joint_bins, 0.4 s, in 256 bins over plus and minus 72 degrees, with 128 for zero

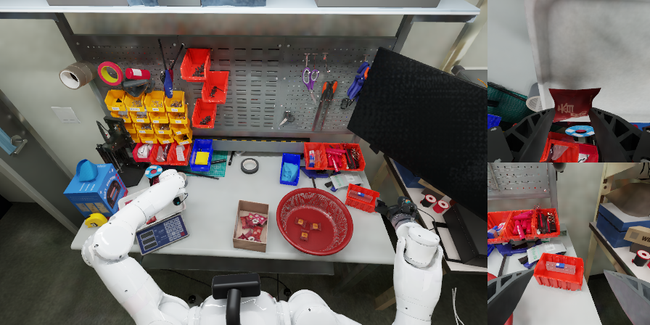R joints -143 -30 176 -104 74 59 4, 397 -638 260, 84 -28 -47, -32 -95 0, 77. L joints -45 -55 57 -87 7 -16 -51, 600 320 139, 51 26 -82, -46 89 0, 35. Camera -126 -18 1120, 67 -3 -74, -6 -100 -2

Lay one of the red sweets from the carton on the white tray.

128 128 128 128 128 128 128 255 135 128 129 129 133 133 134 0
